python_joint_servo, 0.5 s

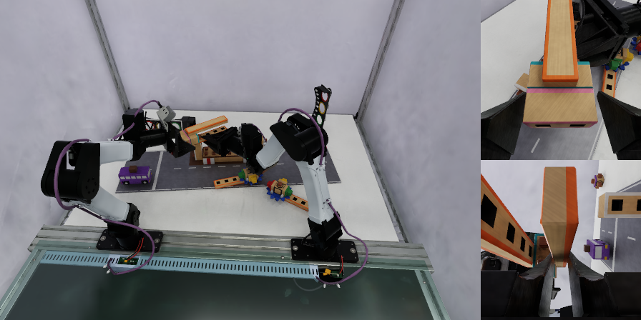R joints 41 117 52 65 -14 90, 350 97 155, 57 82 0, 0 1 -100, 15. L joints -3 69 31 21 51 13, 317 162 171, 56 -81 -19, -82 -57 2, 87. Camera -459 -83 819, 72 5 -69, 6 -100 -1
right.servo_j([0.709, 2.038, 0.913, 1.132, -0.251, 1.574])
right.gripper.move(0.015)
left.servo_j([-0.056, 1.204, 0.544, 0.363, 0.891, 0.221])
left.gripper.move(0.087)

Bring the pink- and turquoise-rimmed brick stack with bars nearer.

right.servo_j([0.711, 2.042, 0.919, 1.124, -0.248, 1.572])
right.gripper.move(0.000)
left.servo_j([-0.089, 1.272, 0.562, 0.432, 0.866, 0.197])
